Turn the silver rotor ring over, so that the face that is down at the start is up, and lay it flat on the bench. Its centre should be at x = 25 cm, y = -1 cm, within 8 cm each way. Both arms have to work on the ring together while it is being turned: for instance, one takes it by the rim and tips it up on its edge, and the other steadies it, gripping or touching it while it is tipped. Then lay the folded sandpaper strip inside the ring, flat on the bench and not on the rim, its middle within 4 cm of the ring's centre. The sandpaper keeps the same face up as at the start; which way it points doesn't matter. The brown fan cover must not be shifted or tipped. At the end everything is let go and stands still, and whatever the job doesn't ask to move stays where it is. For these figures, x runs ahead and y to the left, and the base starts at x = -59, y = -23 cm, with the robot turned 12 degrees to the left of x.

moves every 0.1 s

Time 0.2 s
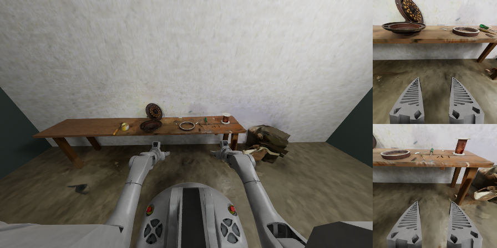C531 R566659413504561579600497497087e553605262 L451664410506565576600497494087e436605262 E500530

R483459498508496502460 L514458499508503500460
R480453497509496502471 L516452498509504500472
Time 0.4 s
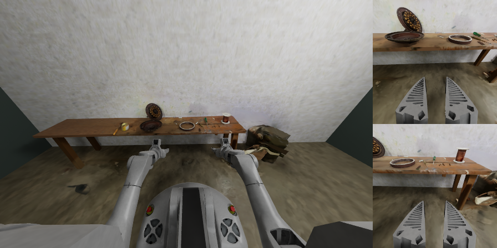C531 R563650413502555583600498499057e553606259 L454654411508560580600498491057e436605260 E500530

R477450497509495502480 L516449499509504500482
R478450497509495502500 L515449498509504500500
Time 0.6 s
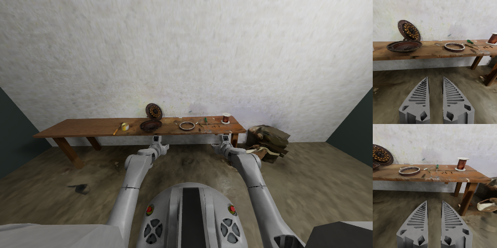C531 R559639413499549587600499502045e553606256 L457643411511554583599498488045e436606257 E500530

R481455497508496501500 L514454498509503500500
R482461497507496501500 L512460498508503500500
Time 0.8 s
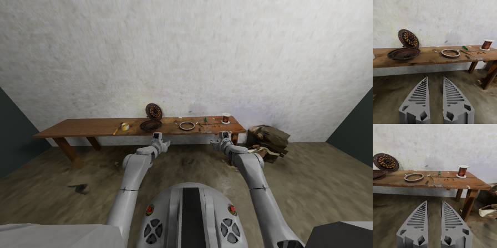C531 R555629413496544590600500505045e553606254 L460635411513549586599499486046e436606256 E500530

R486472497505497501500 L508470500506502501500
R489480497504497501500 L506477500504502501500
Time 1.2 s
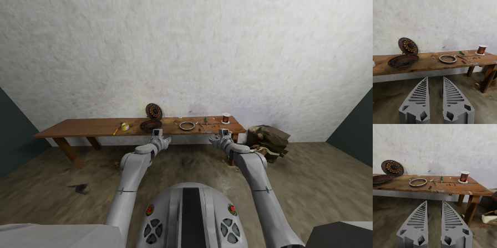C531 R552622412493540591600500507045e554606252 L462627411514545588599500484046e435606255 E500530

R497499499
R497499499
R497499499
R497499500
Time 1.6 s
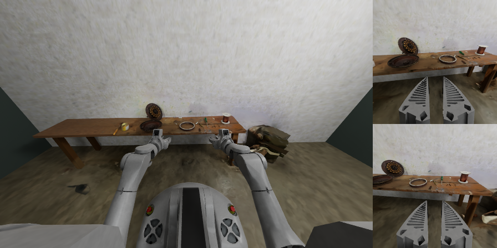C531 R552622412493540591600500507045e554606252 L462627411515545588599500484046e435606255 E500530

R498499500
hold
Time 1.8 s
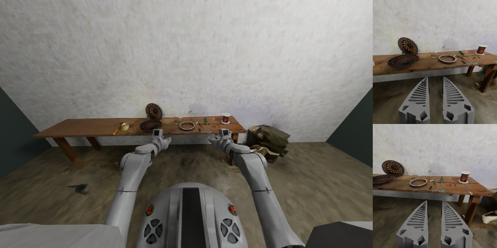C531 R552622412493540591600500508045e554606252 L462627411515545588599500484046e435606255 E500530

B505500501
B510500500
B515500500
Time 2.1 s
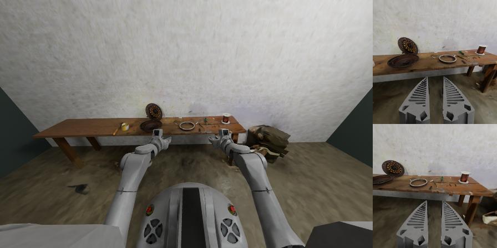C531 R552622413493540591600500508045e554606253 L462627411515545588599500484046e435606255 E500530

B519500500
B521500500
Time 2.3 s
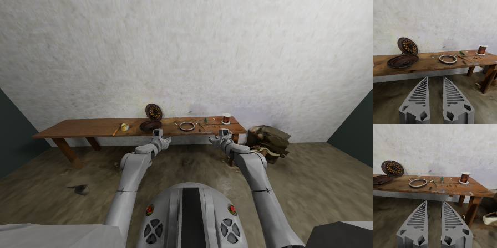C531 R545621412491540591600500509045e549605252 L456625410513545588599500485046e431604253 E500530

B521500500
B522500500
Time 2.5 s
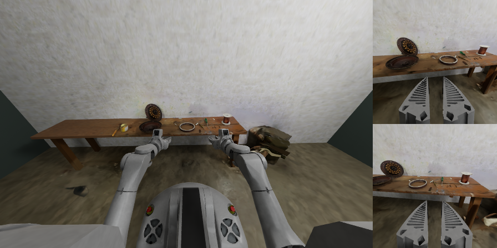C530 R550621412492540591600500509045e553605252 L461626410514545588599500484046e435605254 E500530

B522500500
B522500500
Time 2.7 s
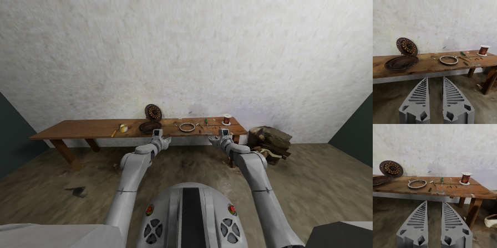C531 R552624411492540591600500509045e555608251 L463628409514545588599500485046e437607253 E500530

B522500501
B522500500
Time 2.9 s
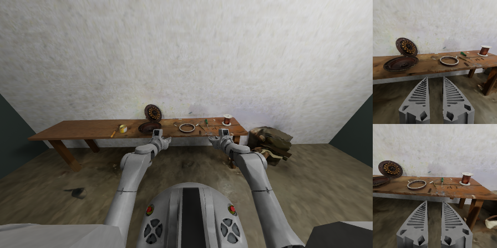C530 R547621417491540591600500509045e551606257 L457626415513545588599500485046e433605258 E500530

B521500500
B521500500
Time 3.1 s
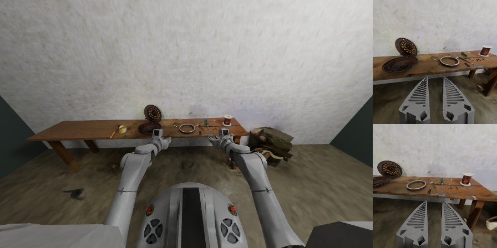C530 R549620415491540591600500509045e553604255 L460625412513545588599500485046e435603256 E500530

B521500500
B522500500
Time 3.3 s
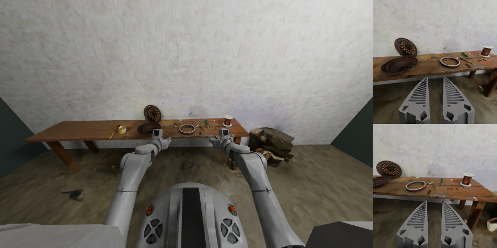C530 R550620412492540591600500509045e553604252 L461625410514545588599500485046e435604254 E500530

B522500500
B522500500
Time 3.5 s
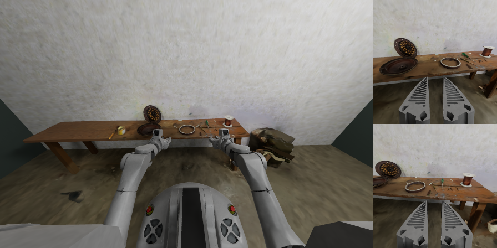C530 R549622413491540591600500510045e554606253 L460626410513545588599500485046e436605254 E500530

B522500500
B522500500
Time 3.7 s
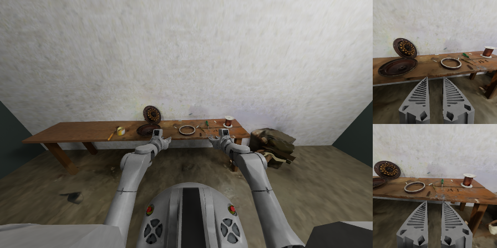C530 R552619413491540591600500509045e556604253 L462624410513545588599500485046e438603254 E500530

B522500500
B522500500
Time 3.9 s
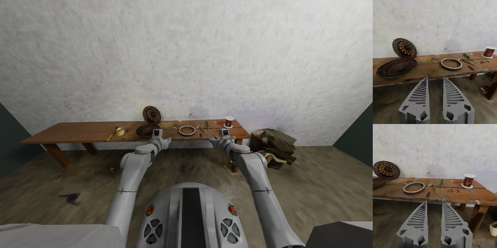C530 R549617414491540591600500509045e554602254 L460622411513545588599500485046e435601255 E500530

B522500500
B521500501
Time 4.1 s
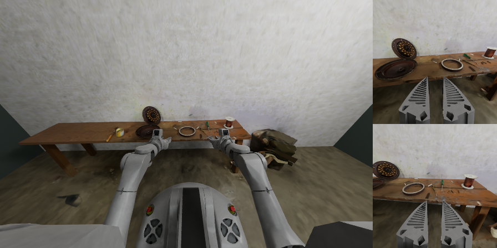C530 R551621410491540591600500509045e555605250 L461625407513545588599500485046e437604251 E500530

B521500500
B521500500
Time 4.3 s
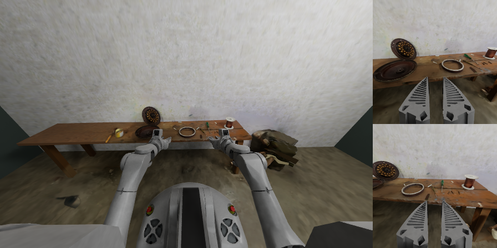C530 R549619413490540591599500510045e555603253 L460624409512545589599500486046e437602253 E500530

B522500500
B522500500
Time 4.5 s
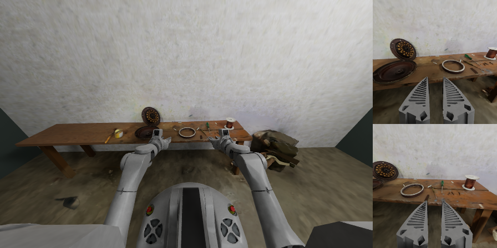C530 R552621416492540591600500509045e555605256 L463625414514545588599500484046e437604258 E500530

B522500500
B522500500
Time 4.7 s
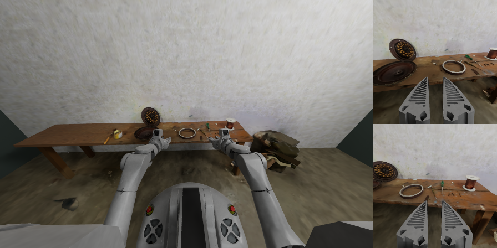C530 R552620413491540591600500509045e557604253 L463625411513545588599500485046e438604254 E500530

B522500500
B522500500
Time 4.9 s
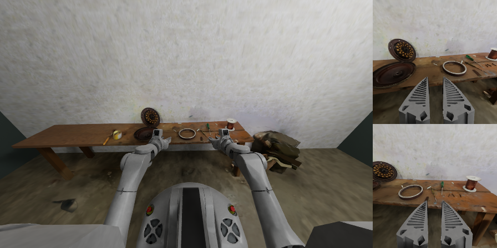C530 R550621414493540591600500508045e552606254 L460626413514545588599500484046e433605257 E500530

B522501500
B522501500
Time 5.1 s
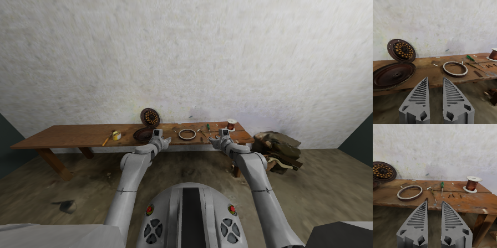C531 R549623413490540591599500511045e556607253 L460627408512545589599500487046e438606252 E500530

B522500500
B521500500
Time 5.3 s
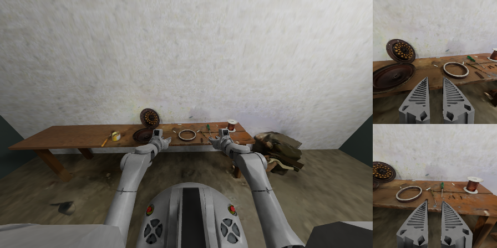C530 R551620414491540591600500510045e556604254 L462625411513545588599500486046e438603254 E500530

B521500501
B521501500
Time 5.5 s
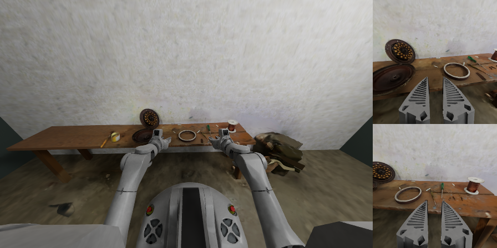C531 R548624412491540591599500510045e554608252 L459628408513545589599500486046e436607252 E500530

B522501500
B522501500
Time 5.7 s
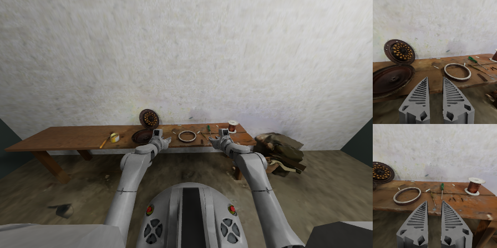C530 R550620412491540591600500509045e554605252 L460625409513545588599500485046e436604253 E500530

B522501500
B522501500
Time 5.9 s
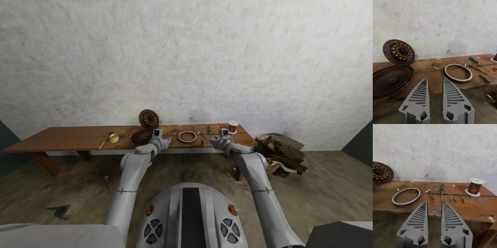C530 R551619413491540591600500509045e555603252 L461624410513545588599500485046e436603254 E500530

B522501500
B522501500
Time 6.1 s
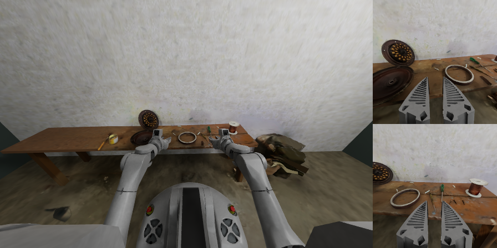C530 R549622414492540591600500509045e553606254 L459627411514545588599500485046e434605255 E500530

B522501500
B522501500
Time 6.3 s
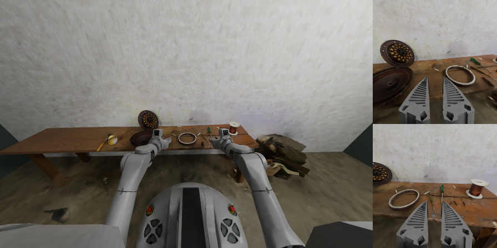C530 R550622413492540591600500509045e554606253 L461626411514545588599500485046e435605255 E500530

B522501500
B521501500
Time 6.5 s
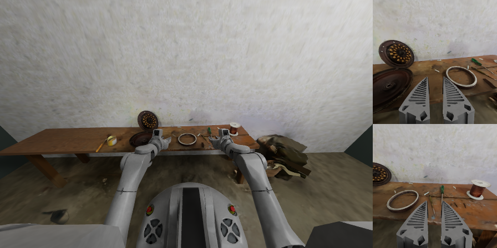C530 R549621415490540591599500511045e556605255 L459626411512545589599500487046e437605254 E500530

B521501500
B521501500
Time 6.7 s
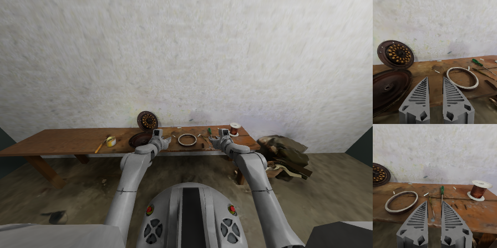C530 R547621418491540591600500510045e552605258 L458626414513545588599500486046e434604258 E500530

B522501500
B517501500
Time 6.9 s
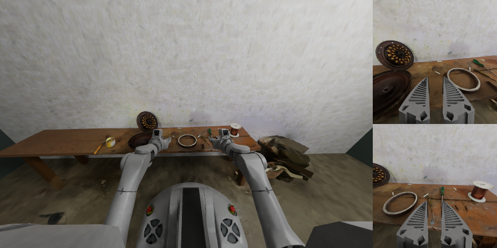C530 R546619415491540591600500510045e551603255 L457624412513545588599500486046e433602256 E500530

B512501500
B507501501
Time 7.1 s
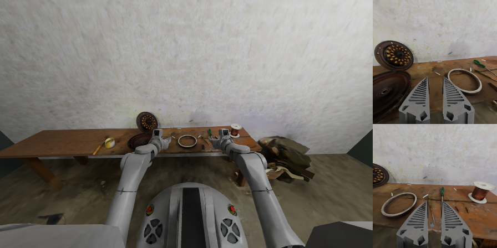C530 R550620413491540591600500509045e554604253 L460624410513545588599500485046e436603254 E500530

hold
hold
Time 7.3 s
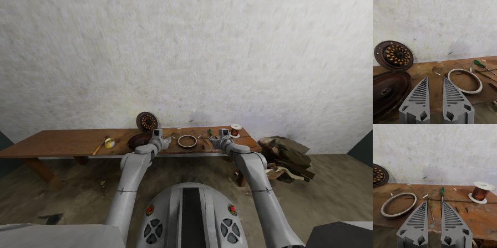C530 R550620412491540591600500509045e554604252 L460624410513545588599500485046e436603254 E500530

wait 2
R498494502500499506500 L507505505498498500500
R496489504500499512500 L515510511496497500500
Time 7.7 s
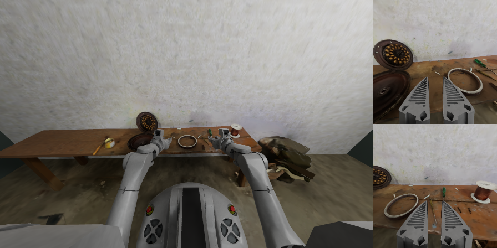C530 R549618413488539591599506511045e554604253 L463626411512547588599500486046e438603256 E500530

R498485506500499516500 L522513517494496500500
R495482507499497519500 L524515520493496500500
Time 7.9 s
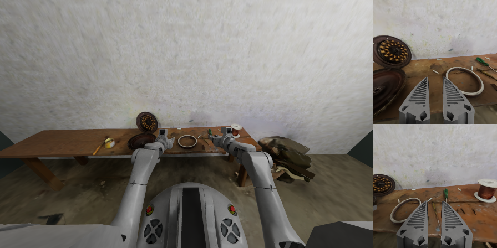C530 R548615414482538591598518512045e552603256 L467630414509551585599500489046e442603261 E500530

R496482508499497520500 L528515521492496499500
R494481508500497520500 L527514521492495500500
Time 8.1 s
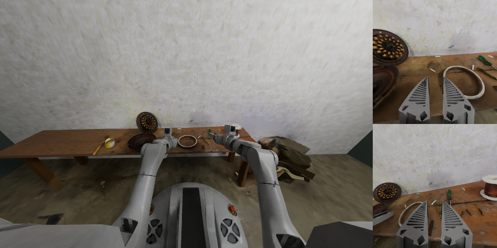C530 R547612415474535590594532514045e551602260 L472634417506556582600499492046e448601268 E500530

R494484507500497519500 L527511519493496500500
R495486506499498517500 L525510517494497499500
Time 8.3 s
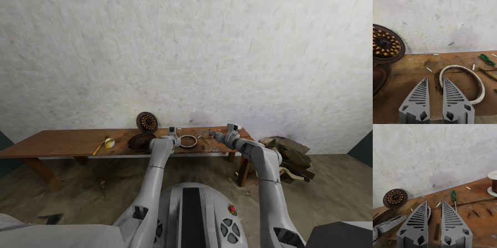C530 R546609416468531590588544516045e550601263 L477637420504560580600499495046e453599274 E500530

R497489505499498512500 L518507514496498500500e509489523
R497491504500498508500 L512504510497498500500e503491519
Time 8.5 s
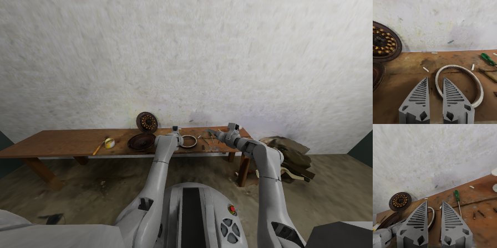C530 R546607417464529589584551518045e550601266 L480639422503563578600499497046e455597278 E500530

R499496502500500504500 L505500506
L503498503
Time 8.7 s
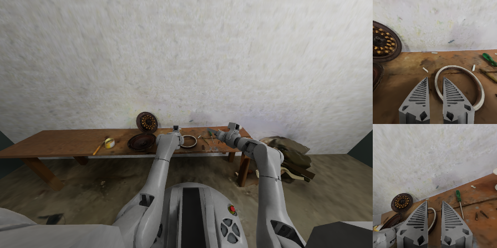C530 R545606418463528589583553518045e550600267 L480639423502563577600499497046e455596280 E500530

Re504501500 L502499501
R502500500e505501500 L502499501
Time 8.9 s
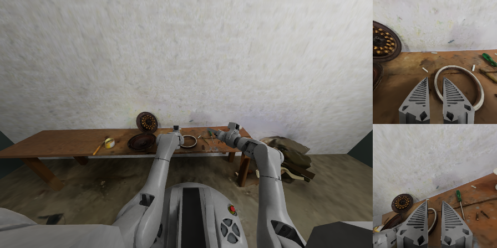C530 R545606418464528589583553518045e550600267 L481639423503563577600499497046e455596280 E500530

R502502500
hold
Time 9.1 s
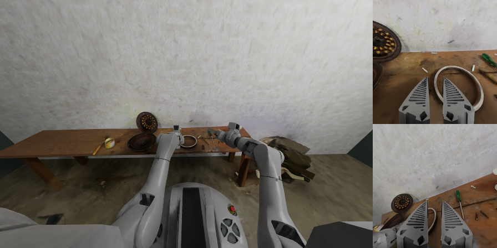C530 R545606418464528589583553517045e550601267 L481639424503563577600499497046e456596281 E500530

hold
hold
hold
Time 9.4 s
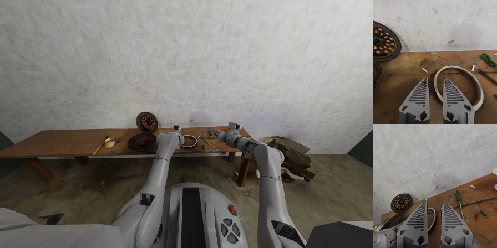C530 R546606418464528589583553517045e550601267 L481639424503563577600499497046e456596281 E500530

hold
hold
hold
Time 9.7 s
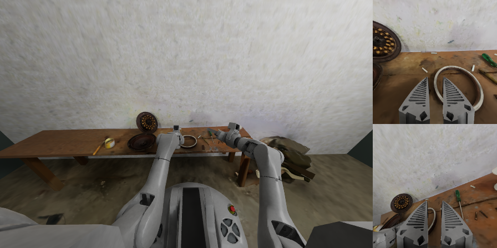C530 R546607418464528589583553517045e550601267 L481639424503563577600499497046e456596281 E500530

hold
L501508504
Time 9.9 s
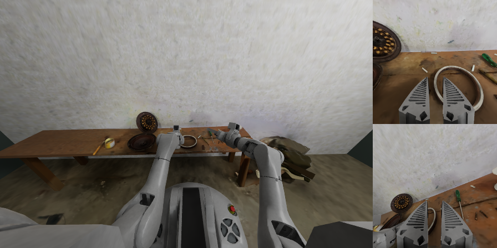C530 R546606418464528589583553517045e550601267 L481640424503564577600499497046e456596281 E500530

L503516508
L502515508
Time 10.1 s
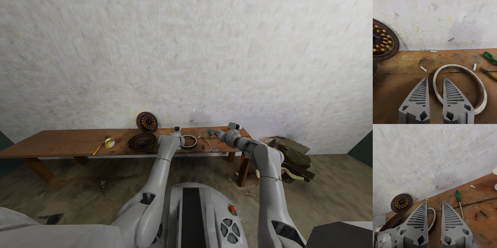C530 R546606418464528589583553517045e550601267 L482643425503564577600499497046e455595282 E500530

L500512507e489498506
L499508506e487498505
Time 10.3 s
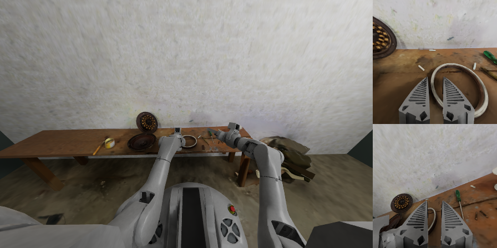C530 R546606418464528589583553517045e550601267 L483646426503564577600498497046e454595282 E500530

L494505505
L497501503501500501460
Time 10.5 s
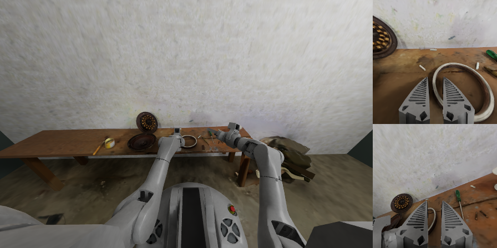C530 R546606418464528589583553517045e550601267 L482647427503564577600499497035e452595283 E500530

L499500502501501500460
L500499501500501500476
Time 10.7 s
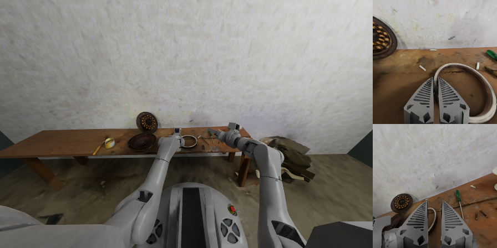C530 R546606418464528589583553517045e550601267 L482647427503564577600499497013e452595283 E500530

L500499500500500500488
L500499500500500500488
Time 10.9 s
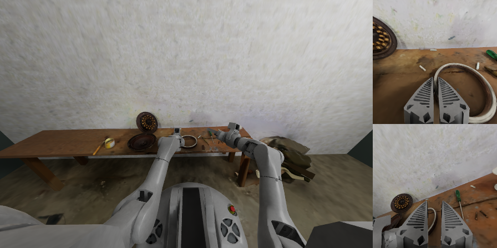C530 R546606418464528589583553517045e550601267 L482647427503564577600499497013e452595283 E500530

L500499500500500500488
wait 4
R495496502500498507500 L500491500500500498490
R490493503500497514500 L500482500500500496490
